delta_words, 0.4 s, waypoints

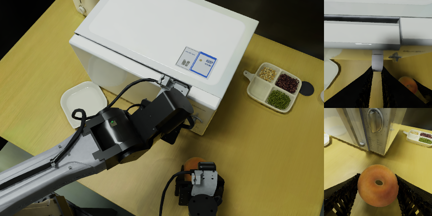R 98 685 97, 3 52 85, 100 -1 -3, 74. L 20 568 219, 31 78 54, 88 -1 -48, 20. Camera 765, 0 93 38, 100 0 0

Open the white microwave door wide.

R close 2 L left 51 down 4 near 55 tipnear 1 cw 15 tipleft 2 close 20
